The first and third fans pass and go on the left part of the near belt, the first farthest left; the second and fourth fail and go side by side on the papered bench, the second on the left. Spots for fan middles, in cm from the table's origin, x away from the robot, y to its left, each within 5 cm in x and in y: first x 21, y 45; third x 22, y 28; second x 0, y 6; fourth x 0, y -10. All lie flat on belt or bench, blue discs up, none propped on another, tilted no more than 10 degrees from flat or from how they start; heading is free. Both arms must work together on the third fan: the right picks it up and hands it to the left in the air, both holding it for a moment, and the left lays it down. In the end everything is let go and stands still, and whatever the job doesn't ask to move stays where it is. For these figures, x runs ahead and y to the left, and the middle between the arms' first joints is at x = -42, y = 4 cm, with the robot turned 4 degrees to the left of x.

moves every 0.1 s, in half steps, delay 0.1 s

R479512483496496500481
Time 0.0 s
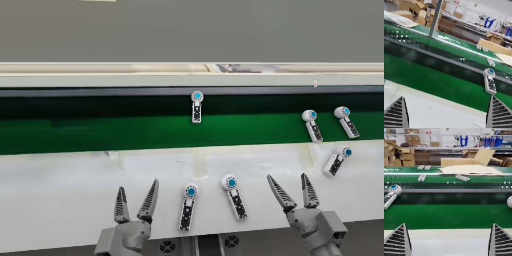C564 R596648277496534594600499505119e582607113 L465649267496537593593467517119e490607106

R456524465494492500481
R449530457492492498491
R449534453490490497500
R449534453488486499500
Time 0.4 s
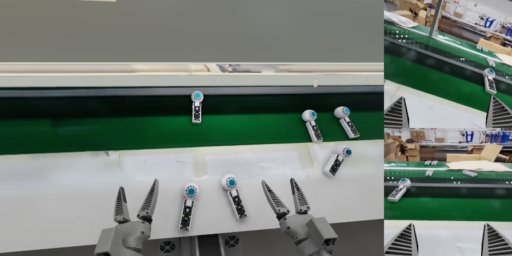C564 R587652271492538592600499510099e584600109 L465649267496537593593467517119e490607106

R449534453488486499500
R447532455488486497500
R445532454488486497500
R447532455486486497500
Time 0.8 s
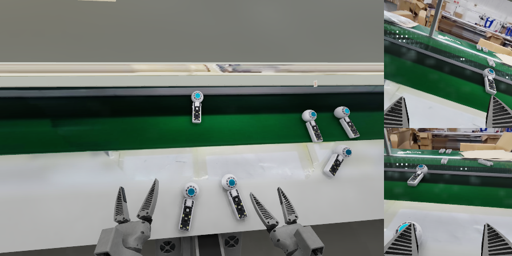C564 R575659261482546587598499520099e588591106 L465649267496537593593467517119e490607106

R451532455488486499500
R456526459490490499500
R462524466492492499500
R472520472494492498500
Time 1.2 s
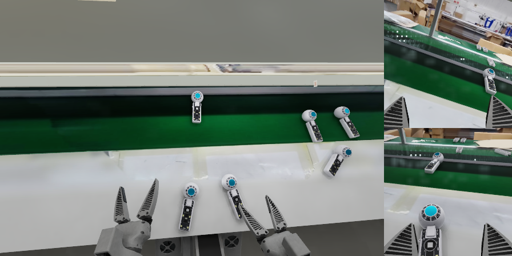C564 R566663254476551582596500528099e592587104 L465649267496537593593467517119e490607106

R479518479494494498500
R481514481
R485512483
R487510485498498500500
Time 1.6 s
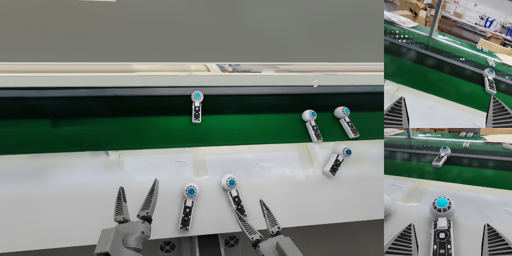C564 R563666250475554581595500530099e593585104 L465649267496537593593467517119e490607106

R489508489
R489506489498498500500
R491506489
R491506491498498500500
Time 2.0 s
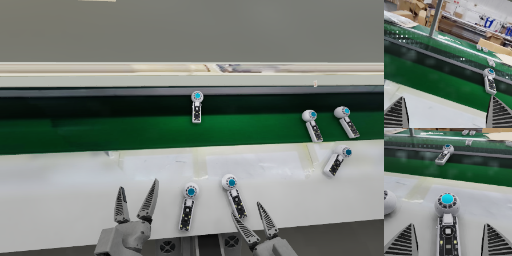C564 R561667249474554580595500531099e594584104 L465649267496537593593467517119e490607106

R491506491
R495506492
R496504494
hold
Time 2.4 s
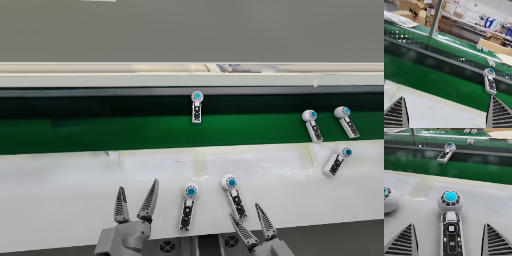C564 R560668248473555579595501531099e594584103 L465649267496537593593467517119e490607106

hold
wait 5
R506526496500498498500
R512546493
R512544497500498502500
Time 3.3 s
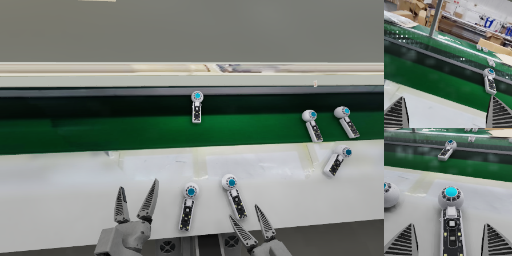C564 R560672246473556579595500532099e594584104 L465649267496537593593467517119e490607106

R508528501
R501520508
R499518514
R499516514
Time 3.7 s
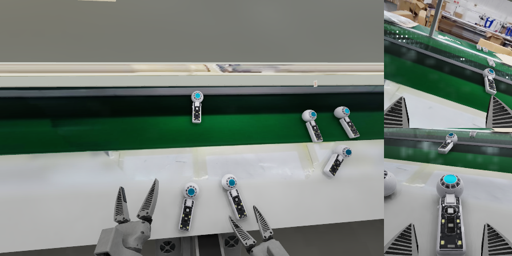C564 R561678246472556578594500533099e595588104 L465649267496537593593467517119e490607106

R497516512
R497514510
R498512508
R498510508
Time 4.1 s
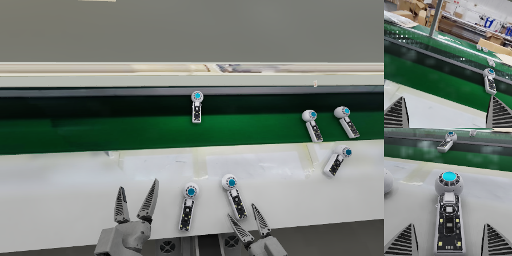C564 R561681247473555579594500533099e594592106 L465649267496537593593467517119e490607106

R496510508
R496512508
R498508506
R498502504
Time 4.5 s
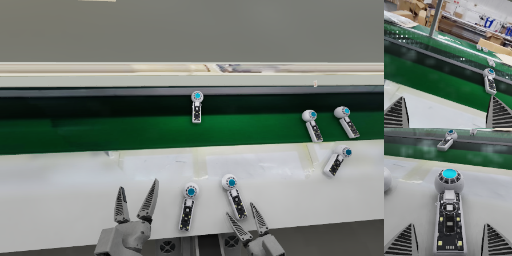C564 R561683248472555579594500533099e594594106 L465649267496537593593467517119e490607106

hold
hold
hold
hold
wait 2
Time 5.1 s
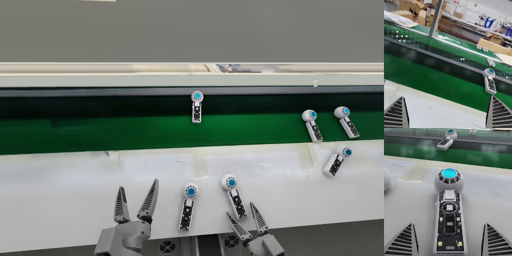C564 R561683249472555579594500533099e594595106 L465649267496537593593467517119e490607106

hold
hold
R500502502500498500460
R500506504500498500460
R504504504500500498460
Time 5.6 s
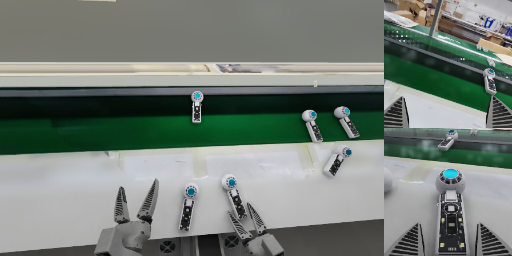C564 R560683249471555578594501533068e594595107 L465649267496537593593467517119e490607106

R506504500500500498460
R504502500500500498460
R504502500500500498460
R506502500500500498460
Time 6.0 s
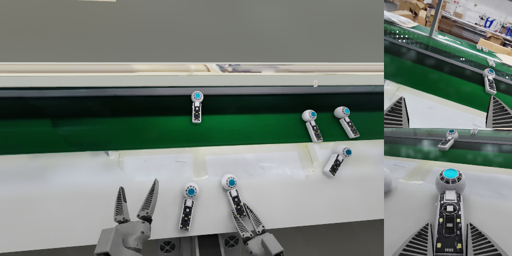C564 R560684249471555578594501534050e594596107 L465649267496537593593467517119e490607106

R504502500
R498464504
R493428510
R481414519
R472420524
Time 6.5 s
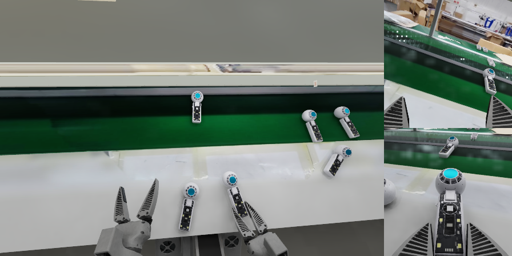C564 R558674251471555578594501534050e594594106 L465649267496537593593467517119e490607106

R487452519
R503482510
R504498502
R504498502
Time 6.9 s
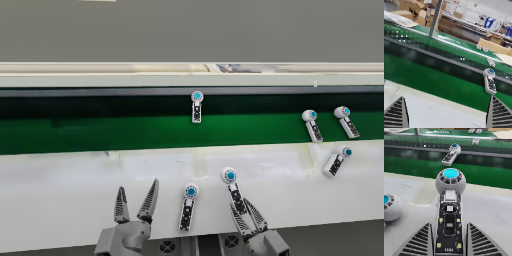C564 R554667253471556578594501534050e593594106 L465649267496537593593467517119e490607106

R504498502
R506498502
R506498502
R504498502
R504498502
R504498502
R504498502
R504498502
R504498502
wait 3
R493494516508486497490 L512496505501514508481
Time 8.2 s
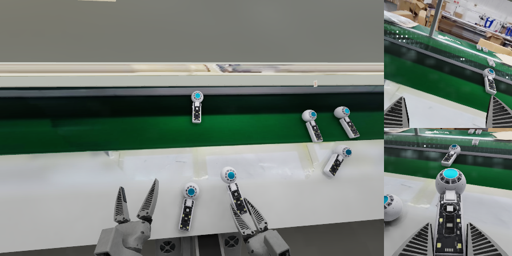C564 R555667253472555578594501534050e594595107 L465649267496537593593467517119e488607106

R486490531514474495490 L521492509505526518481
R472486536516468497490 L531492514507532520493e400508496
R472484538516468497490 L529492516507532520500e394506501
R474482538516468497490 L533490516507534520500
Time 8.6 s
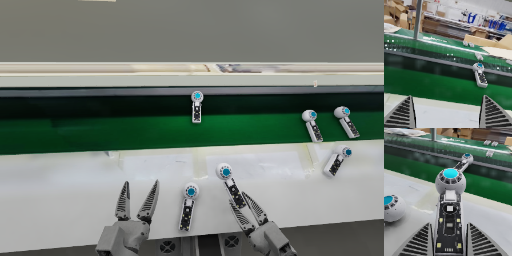C564 R553665259460550577587493549050e600604111 L469649269508535593598478500098e477608106

R474482538516468497490 L531488516507534520500
R474484538516468497490 L529488516507532520500
R473484540518468497490 L531488516507532520500
R475482541518468497490 L529488516507532522500
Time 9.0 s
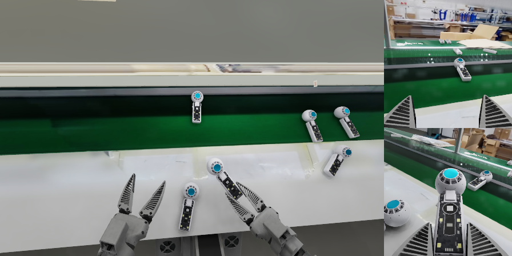C564 R548663266445544571573484567050e609617122 L475647271524533591597493477098e461611109

R476482539516466497490 L527488516507532522500
R476482539516466497490 L527490516507534522500
R477482541518468495490 L527490516507534522500
R479480541518468495490 L525488516507532522500
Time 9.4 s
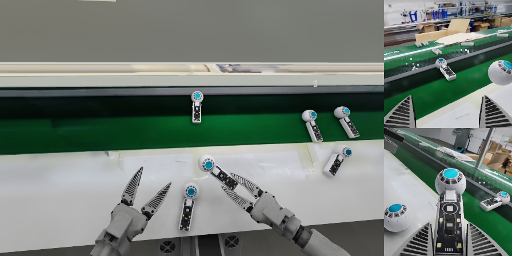C564 R543660274429538559552472581050e619629139 L481645274542535584587511452098e446613117

R479480541518468497490 L525488516507532522500
R482482539516470497490 L525490516509532523500
R482482535514472497490 L525490516509532523500
R482482531514474497490 L523488513507532522500e432486564
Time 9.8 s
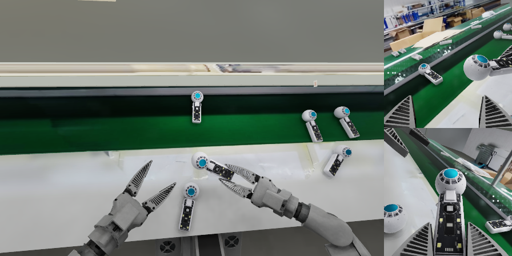C564 R540658281419535548535463586050e626635155 L486644276553539575574523436098e434613127

R484484531514476497490 L523488515507532522500e434482568
R484484527512478499490 L527488514507534520500
R486484525510480499490 L525488516507534520500
R489486521510482499490 L525488516509532523500
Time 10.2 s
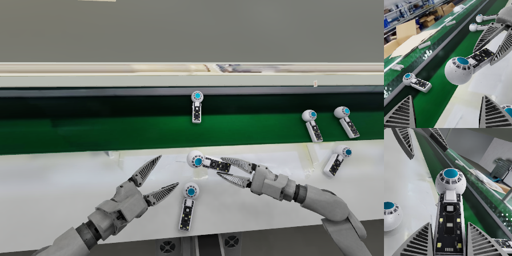C564 R537656286413533536518454587050e629638172 L491642278564546562550537421098e420609142

R489486519508484501490 L525486516509532523500
R489488517506486500490 L525488516507532522500
R491488515506488500490 L523486517507532522500
R496490508504494500490 L513488511505520512500
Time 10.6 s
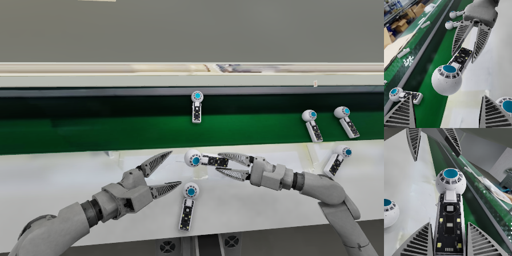C564 R535655289410533529510450586050e629639181 L496641280569553550528545415098e413604155

R496492504502496500490 L509488511505518512500
R494496502502496502490 L516494507505520512500
R494496502502496502490 L513488511507520512500
R496496500 L508492506503512508500e486460531
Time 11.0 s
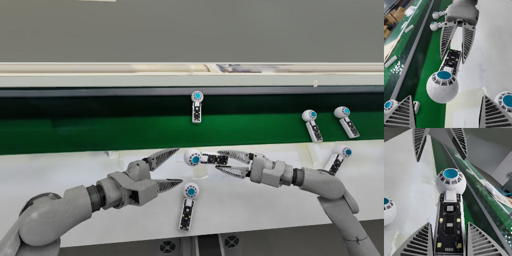C564 R535654291410533528507448585050e629639184 L499640282570557542511549414098e409598166

R496496498 L505492508504508506500e488460527
R496498496 L508496504501512508500
R496498496e512492507 L510496505501514510500
R494498496500496502490e512492507 L507490508503514510500
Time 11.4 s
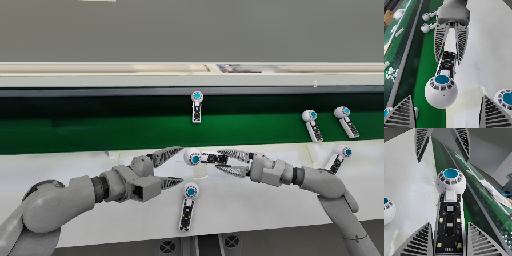C564 R534654291409532527507448585050e630639185 L501640283570561536500551414098e406590173

L507490508505512508500
L501492508504508504500e501500518
L500494504e502512506
L498492506
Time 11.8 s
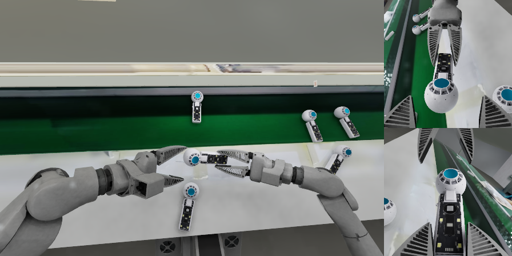C564 R534654291409532526506448585050e631638186 L502639283570563533493552415098e406587178

L498498504
hold
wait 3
L515514509
L529528516
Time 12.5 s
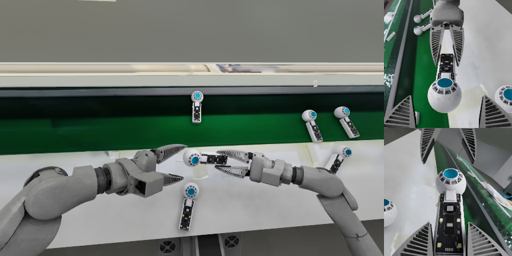C564 R534654291409532526506448585050e631638186 L502639284570563533493552415098e406588179

L527522522502502502500
L517510519e506530524
L511502521e507544516
L519502515
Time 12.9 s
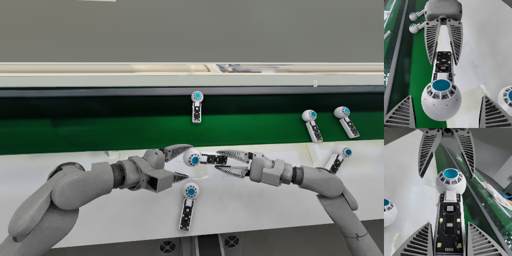C564 R534654291409532526506448585050e631638186 L507645286570564532492552415098e406589184

L515504511
L509504511
L507504508
L507504508
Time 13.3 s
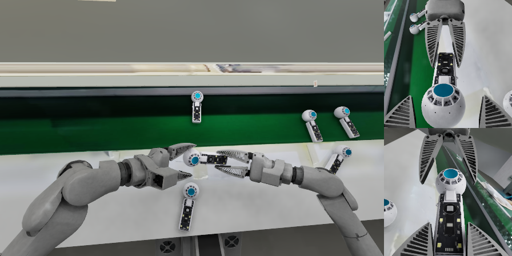C564 R534654291409532526506448585050e631638186 L510647288570564532492552415098e407593187

L507504508e506518506
L507504508e506518506
L508504506
L504502504
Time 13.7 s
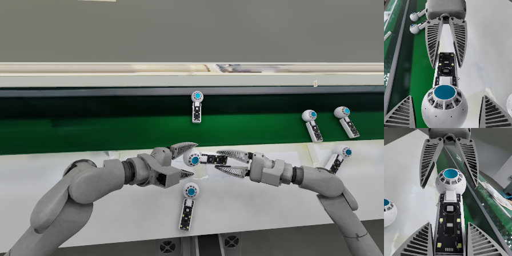C564 R534654291409532526506448585050e631638186 L511648289570563532492552415098e408595188

hold
hold
hold
L498500502500500498460
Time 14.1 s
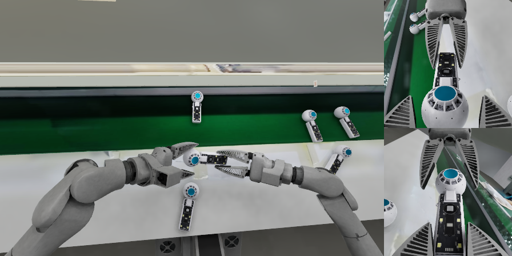C564 R534654291409532526506448585050e631638186 L512648289570563532492552415098e408596189

L500500502500500498460
L500500500500500500460
L500500498500502500460
L500500498500502500460
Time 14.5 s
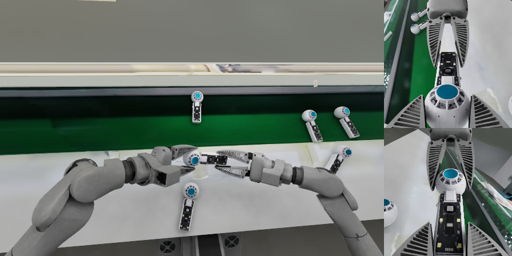C564 R534654291409532526506448585050e631638186 L511648290571563532492552415066e408596189

L500500498500500500460
hold
hold
hold
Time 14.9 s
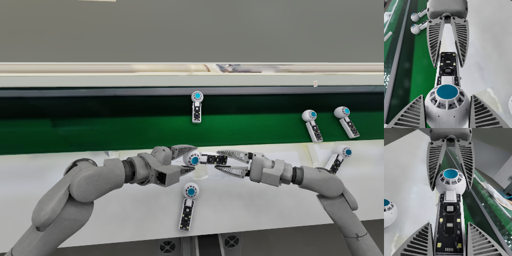C564 R534654291409532526506448585050e631638186 L511648290571563532492552415066e408596189

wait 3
R504500502500500500540
R504500500500500500540
R506498498500500500540
R508496499500500498520
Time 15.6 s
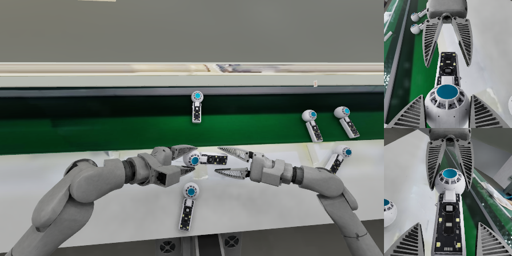C564 R535653291409532526506448585089e631637186 L511648290571563532492552415066e408596188

R531492490500500498510
R551488481
R560490476498502500500 L476502493
R560492476e534472466 L453502485
